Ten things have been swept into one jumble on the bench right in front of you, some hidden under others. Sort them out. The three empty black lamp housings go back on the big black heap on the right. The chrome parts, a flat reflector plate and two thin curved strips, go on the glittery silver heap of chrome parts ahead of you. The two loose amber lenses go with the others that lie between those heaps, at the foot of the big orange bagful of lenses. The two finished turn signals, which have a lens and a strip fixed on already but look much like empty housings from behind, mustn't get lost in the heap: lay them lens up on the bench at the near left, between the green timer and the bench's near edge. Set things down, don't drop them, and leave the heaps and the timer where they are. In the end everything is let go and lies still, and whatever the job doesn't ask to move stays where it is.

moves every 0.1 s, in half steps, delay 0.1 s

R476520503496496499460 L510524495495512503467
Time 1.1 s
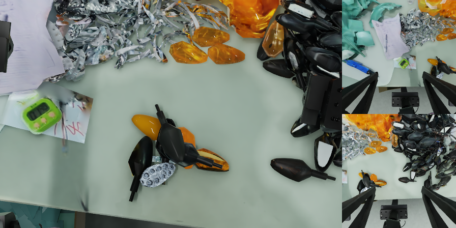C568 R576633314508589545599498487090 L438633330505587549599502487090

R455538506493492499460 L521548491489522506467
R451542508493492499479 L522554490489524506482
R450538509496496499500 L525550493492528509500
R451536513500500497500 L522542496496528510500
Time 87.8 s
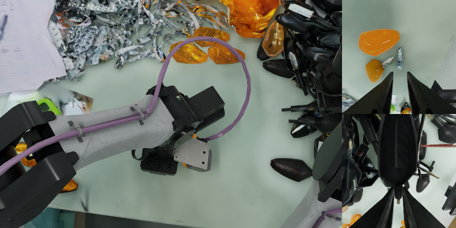C568 R599687331512598483501483401015 L511697305501600500485500401027

L500526500
L500526500
L500526500
L500526500
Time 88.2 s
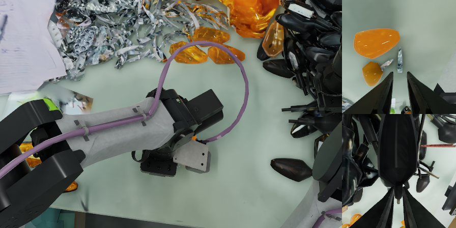C568 R599687331512598483501483401015 L511700305501600500485500401027

L500526500
L500526500
L500524500
L500522500
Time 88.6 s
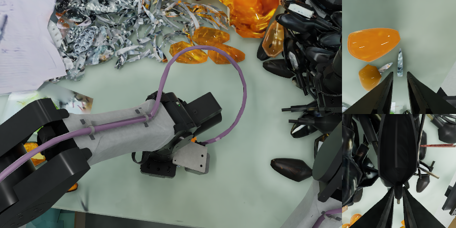C568 R599687331512598483501483401015 L511703305501600500485500401027

L500518500
L498518499
L497516500
L496518499
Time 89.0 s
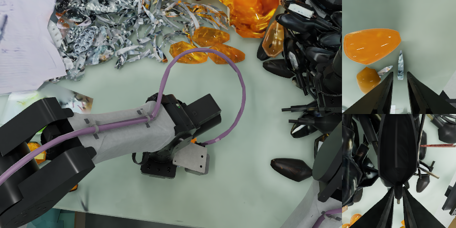C568 R599687331512598483501483401015 L511705305501600501485501401027

L496516499
L496518499
L497516500
L497518500
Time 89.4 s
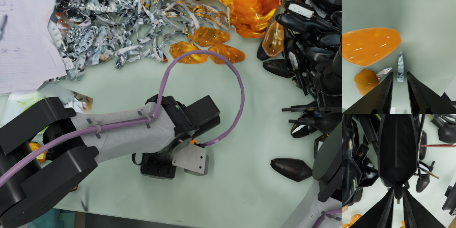C568 R599687331512598483501483401015 L511706305501600501485501401027

L496518499
L500500500500500500500
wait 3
R498500499500500500516 L500500500500500500480
R497500500500500500516 L500500500500500500480
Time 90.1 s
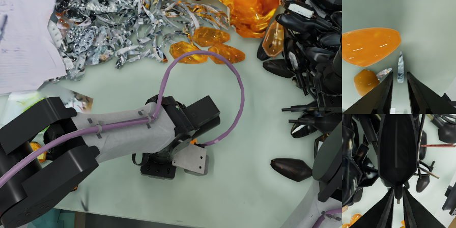C568 R599687331512598483501483401016 L511706305501600501485501401017

R497500500500500500514 L500500500500500500490
hold
hold
hold
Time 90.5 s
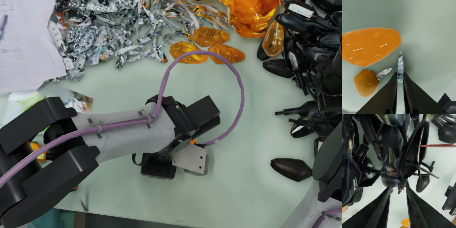C568 R599687331512598483501483401030 L511706305501600501485501401011

hold
hold
hold
hold
R494468500 L499468502500498500490
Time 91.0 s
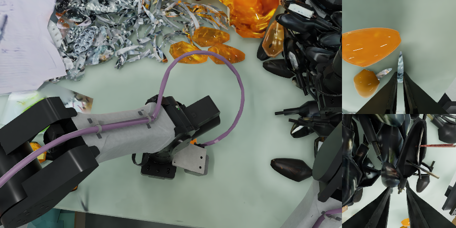C568 R599687331512598483501483401030 L511706305501600501485501401011

R489436501 L498434506501496498490
R480428496500492500500 L495408514503490497490
R468438488499484502500 L492392525504484495490
R470460479495484503500 L489416519504486495490
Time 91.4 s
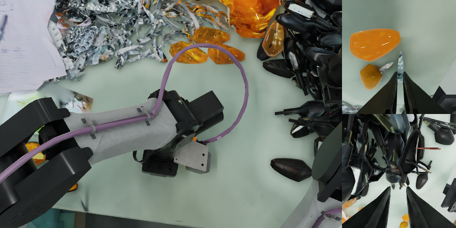C568 R598681333513598484502484401030 L512697306502600501486501401010

R469464478497478503500 L470438538501484498490
R470466479497474503500 L454456553500482500490
R472468481500474503500 L458462554501484498490
R467474480500470503500 L462468565504486495490
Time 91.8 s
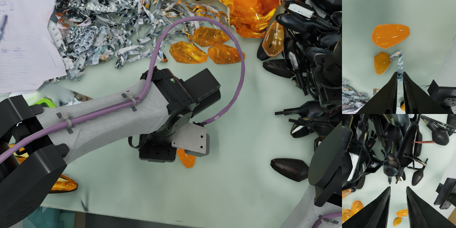C568 R594677331513598484512482402030 L507691313501600501497501400010

R464480474499466504500 L461478567505490494490
R461482474499464504500 L459480578505490494490
R471482485500470503500 L466484566505492494490
R468484491503468503500 L469486569505492494490
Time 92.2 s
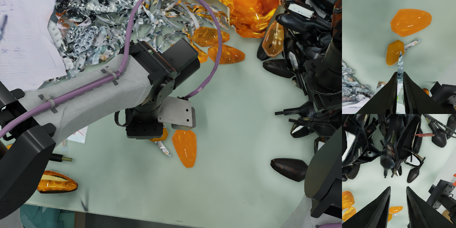C568 R589676328514598484526480406030 L500689323503600503506503400010

R465486488503466503500 L466496569503492497490
R459486483502462504500 L463500576503490497490
R455484488502458504500 L455500585503486497490
R455486490505456504500 L453498584504486495490
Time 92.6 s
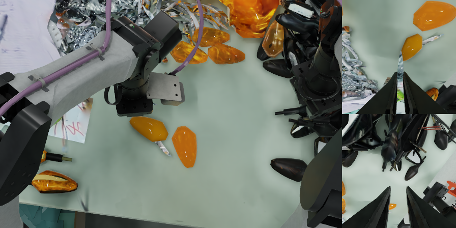C568 R584675327515598485541480411030 L494689334503600504513503401010

R458492490503460505500 L461496575504488495490
R455494490503458505500 L461496575504486495490
R453494493503456505500 L460498576504486495490
R457494494503460505500 L466498566504488495490
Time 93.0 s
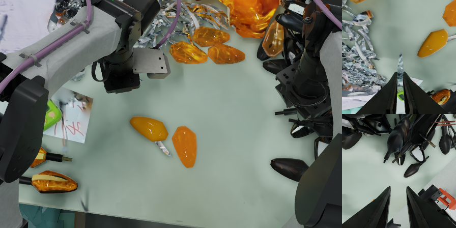C568 R577675325515598487559480421030 L488689346504600506523505403010

R451496495503456505500 L462498568503484497490
R450498496503454505500 L461498569502482494490
R459498496503462505500 L469498557502486494490
R454500497503458505500 L463500558502482494490
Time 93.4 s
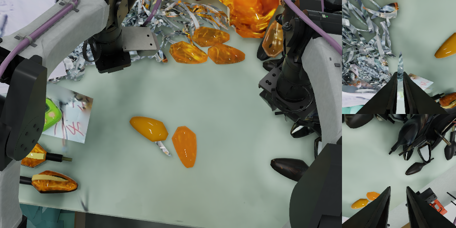C568 R570676325516598489574480436030 L482690357504600509532507405010

R452502498503454508500 L464498559501480496490
R442504497502446507500 L465500570502478494490
R433504498503442508500 L460504571504472493490
R435506499503440508500 L462512559502470494490
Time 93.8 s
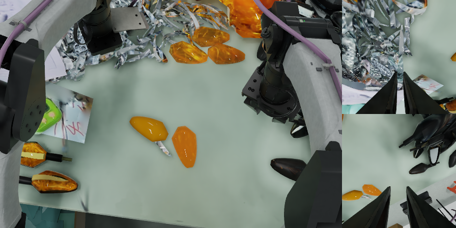C568 R562678325516598491587482455030 L476690367504599511541508409010

R436506497502442510500 L465516552501470493490
R438506499502442510500 L475522544504470493490
R436506500502442510500 L479528540504470493490
R435506499502440510500 L485532529505468491490
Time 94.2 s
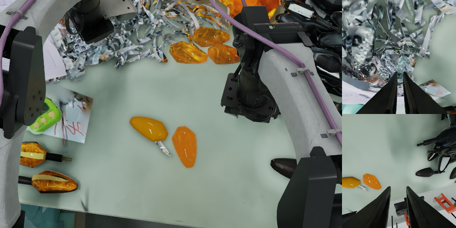C568 R552680324515599494597484481030 L472694372503599511553507416010

R435506499502440510500 L490534526507468492490
R436508497502440510500 L496534523508466491490
R436508497501440511500 L495538514507466492490
R436510497499442510500 L495534512505472494490
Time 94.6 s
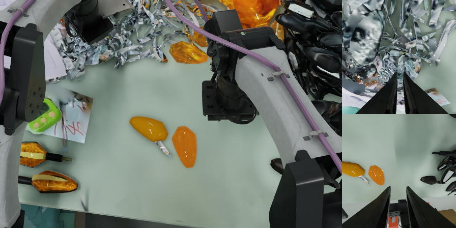C568 R542682324514599497599487510030 L471698374504599514564508424010

R435512499499442510500 L494526510505478494490
R433516498498440509500 L495516512504486495490
R433520498496440510500 L494510510504490495490
R433522498495440509500 L494508510503492497490
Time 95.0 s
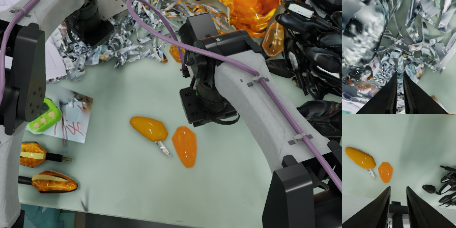C568 R532683324511599500592490537030 L471700375504599515570508429010

R433520498496440510500 L493508508503494497490
R435518499496440510500 L492508506
R436514503498442511500 L493508505
R454510505499456510500 L495506503
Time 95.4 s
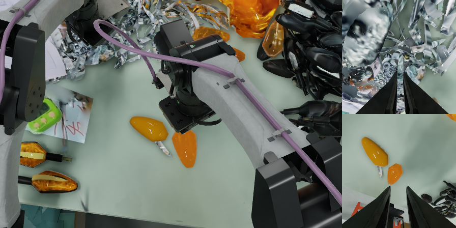C568 R523686322509600500578493562030 L470701375504599516571508430010

R457506507499458510500
R459504507499458510500
R459504507499460510500 L503504497
R462504504499460510500 L501502496
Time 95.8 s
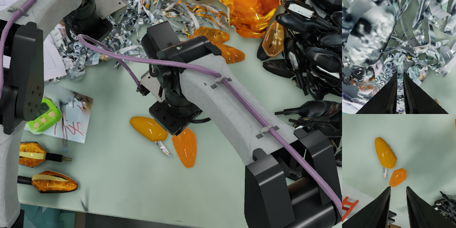C568 R518687323507600500566495575030 L470701376505598517572508431010

R466502502498462509500 L500502497
R466502502498462509500
R470502503498468509500
R470504501498468509500
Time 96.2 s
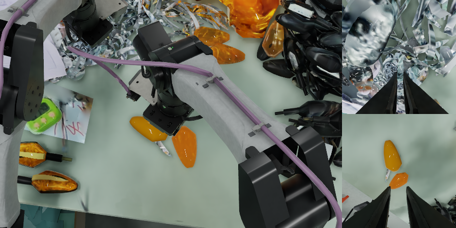C568 R515688323506600500553497585030 L470701376505599517572508431010

R470504501498466509500
R472502502499472510500
R476500503499480510500
R482500503501488508500
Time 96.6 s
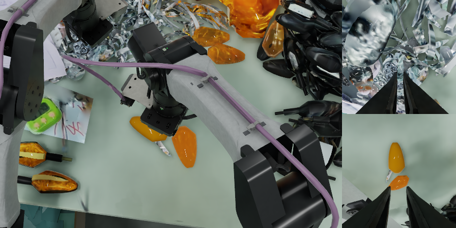C568 R513688322505600500543498590030 L470701376505599517572508431010

R485500502499492507500
R485500502499494507500
R485498502499494507500
R487500502500496506500
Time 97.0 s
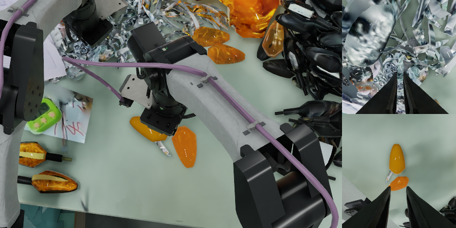C568 R512688322503600500541499591030 L470701376505599517572508431010

R492500501
R494500500
hold
hold
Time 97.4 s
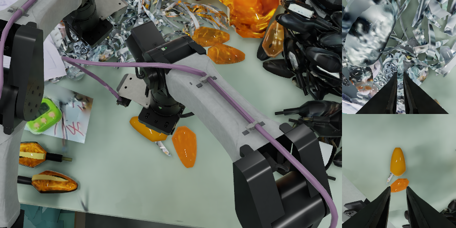C568 R511688323501600500540500592030 L470701376505599516572508431010

hold
hold
R500506500498500499540
R497512500498500499540
R494516500500500500523
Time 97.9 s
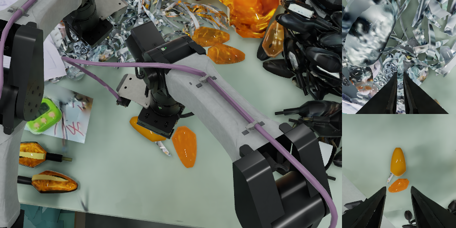C568 R511689323502600499539500592069 L470701376505599516572508431010

R494518500
R494518500
R498524496
R499528492
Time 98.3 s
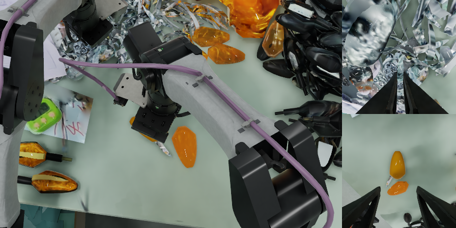C568 R509690324500600502539498592070 L470701376505599516572508431010

R501530490494504498500
R499530492497504497500
R499530492497504497500
R501528490
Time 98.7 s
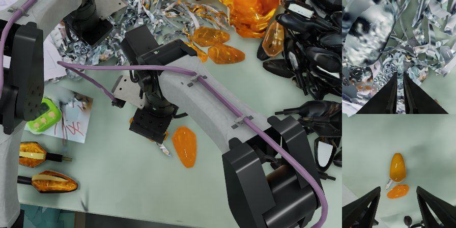C568 R508693324500600501538499592070 L470701376505599516572508431010

R504522493497504497500
R505524491497504497500
R508526491497504497500
R508528491497504497500
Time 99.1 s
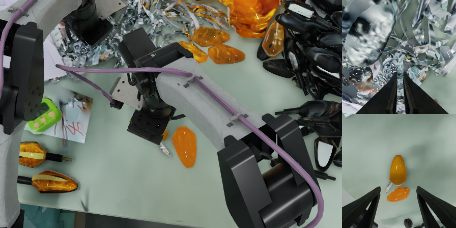C568 R507695324500600501538499592070 L470701376505599516572508431010

R506530490497504497500
R506530490497504497500
R506530490497504497500
R506530490497504497500
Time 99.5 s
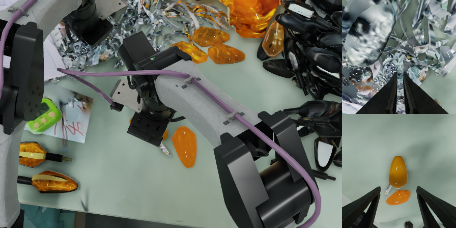C568 R507698324500600501538499592070 L470701376505599516572508431010

R508530491497504497500
R508530491
R506530490
R506530490
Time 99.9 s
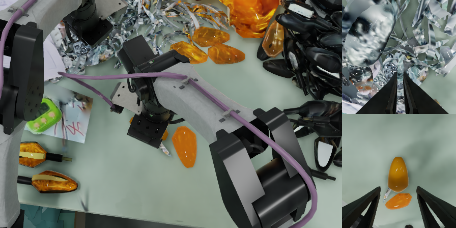C568 R507701324500600501539499592070 L470701376505599516572508431010

R506528490
R508524491
R508522491
R509520489
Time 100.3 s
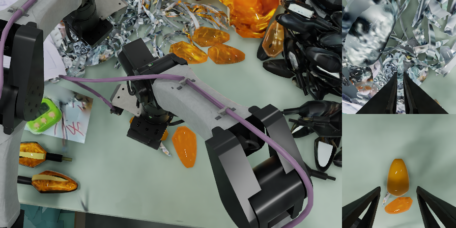C568 R507703324500600501539499592070 L470701376505599516572508431010

R511520488497504497500
R511520488495504496500
R509520487495504496500
R509520489495504496500
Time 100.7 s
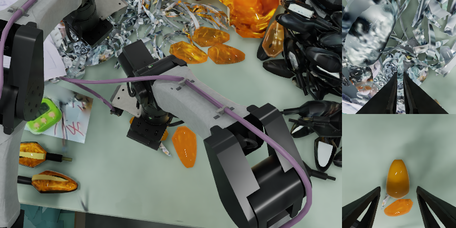C568 R507705324500600501539499592070 L470701376505599516572508431010

R509520489
R509520489
R511520488
R511520488
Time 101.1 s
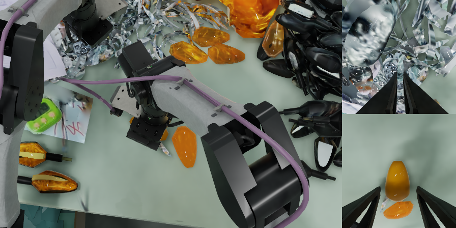C568 R507706324500600501539499592070 L470701376505599516572508431010

R510518485
R511516488
R512514486
R511512488
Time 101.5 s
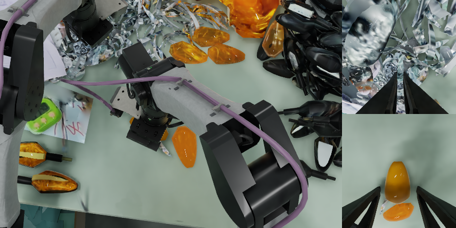C568 R507707324500600501539499592070 L470701376505599516572508431010

R510512485
R510512485
R511512488
R500500500500500500500
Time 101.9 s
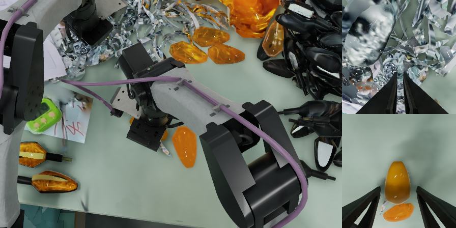C568 R507707324500600501539499592070 L470701376505599516572508431010

hold
R500498500
R500496500
R502494501
R502492501
R502492501
R502492501
R502492501500500500474 L500500500500500500516
R502492501500500500474 L500500500500500500516
R502492501500500500485 L500500500500500500514
R502492501500500500495
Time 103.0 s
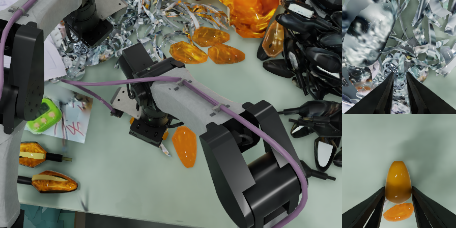C568 R507707324501600501539499592050 L470701376505599516572508431025

R500492503500500500495
R499492504502500501495
R498494506502500501505
R497496503
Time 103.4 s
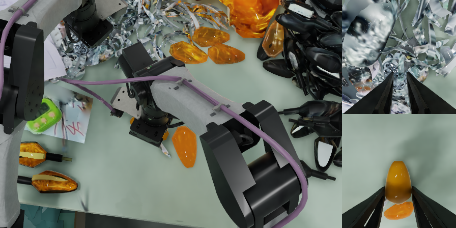C568 R507706324501600500539500592050 L470701376505599516572508431026

R497496503
hold
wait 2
R502468501502502501490 L501468496
R503438503 L501438490
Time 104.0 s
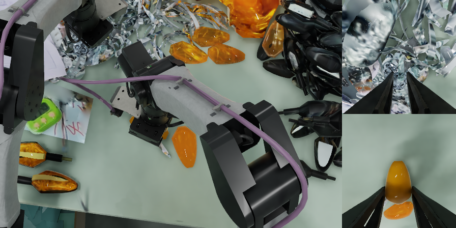C568 R507706324501600500539500592050 L470701376505599516572508431026

R508414512503508500490 L504428480502508501500
R514402520504514501490 L505424473502514501500
R534422537501518498490 L509430465504526501500
R554448547497522497490 L510438461504534501500
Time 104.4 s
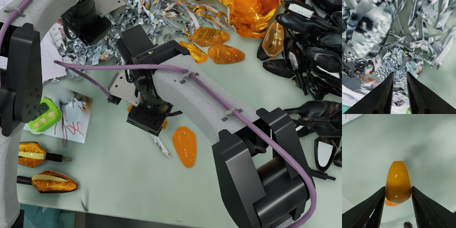C568 R506692329499600504542497591050 L470695373504599515569507428026

R555472543495520496490 L513454461502534501500
R557496547494518495490 L515466455500538503500
R553518549492516493490 L518474452499542502500
R549524548492514493490 L517474453499540502500
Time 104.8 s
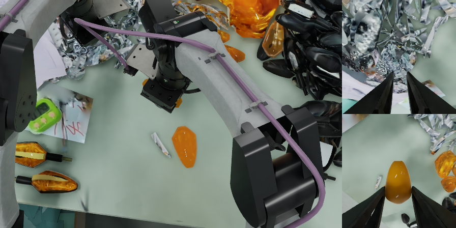C568 R514686339499600505552496586050 L470692368505599513557508418026

R552522556494516495490 L520470456503544500500
R554516560497516495490 L521468452503546500500
R545514549497512495490 L520470456503540500500
R549518550497516495490 L523470459504544498500
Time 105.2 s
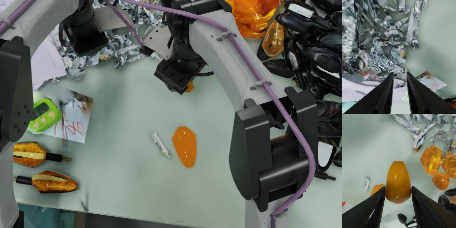C568 R521687349499600505559496580050 L472690362505599510540508409026

R552520553495518493490 L522472453503548500500
R541520541497514495490 L519476460501538498500
R545522542497516495490 L521474457501542498500
R548522542494518495490 L521474452501546498500
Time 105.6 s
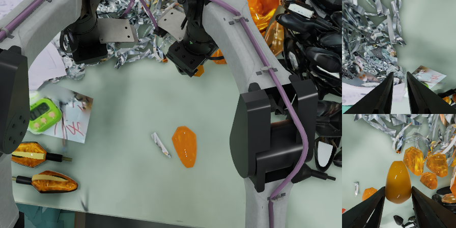C568 R527687357499600506564496576050 L473689358506599509523508403026

R549522556497522495490 L521474439500554500500
R554526557497526495490 L524470436501556498500
R553532543492528493490 L523470437501558498500
R549536538492528493490 L521474436500558500500
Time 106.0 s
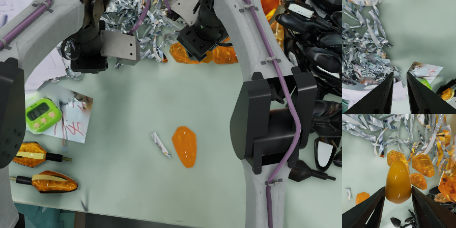C568 R533687367500600508572495569050 L476687350506600507499507400026

R543546530492528493490 L520476435499560502500
R538552523492530493490 L519478432499560502500
R531556513495530493490 L517478432496560502500
R525556511495530493490 L515478431496558502500
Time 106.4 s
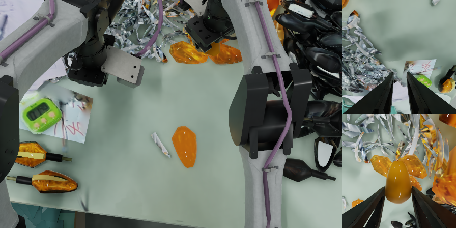C568 R537692372501600507580495560050 L479685342506600505472506404026

R519556506498530493490 L514478432497558503500
R518558507500530494490 L514480430497558503500
R516554503498524493490 L509484447496544502500
R514544505500522494490 L505484451497542503500
